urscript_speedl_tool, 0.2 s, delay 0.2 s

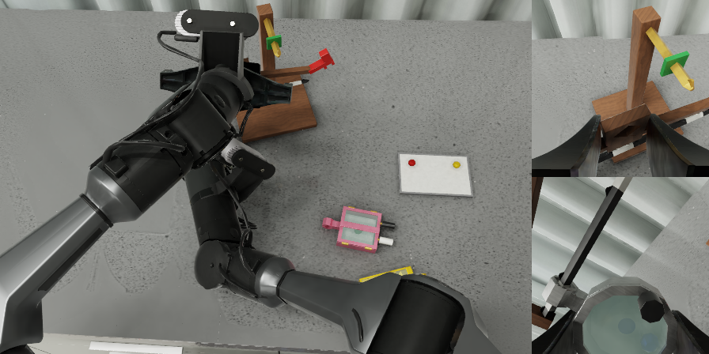R -129 610 395, -27 7 96, 50 86 8, 58. L -60 505 418, 10 62 78, 99 1 -14, 29. Camera 715, -4 88 47, 100 4 0

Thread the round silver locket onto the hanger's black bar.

speedl(in_tool([0.000, 0.000, 0.000, 0.00, 0.00, 0.00]), a=5) # right
rq_move(212) # right
speedl(in_tool([0.002, 0.000, 0.001, -0.01, 0.01, -0.01]), a=5) # left
rq_move(255) # left
